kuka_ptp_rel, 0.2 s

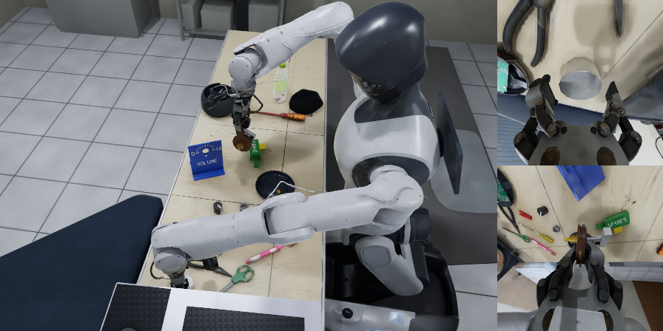R joints 61 -79 -52 -81 85 44 58, 454 -82 236, 7 12 -99, -19 -97 -14, 15. L joints -19 -64 67 -34 112 -13 69, 551 425 41, -1 0 -100, -43 90 0, 95. Camera 291 835 1122, 9 -64 -76, -99 -15 1

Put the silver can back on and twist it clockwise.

R: GRIP(0.0)
L: PTP_REL {A1 0.56, A2 -0.04, A3 -0.11, A4 0.13, A5 -0.11, A6 0.08, A7 -0.42}
L: GRIP(96.1)
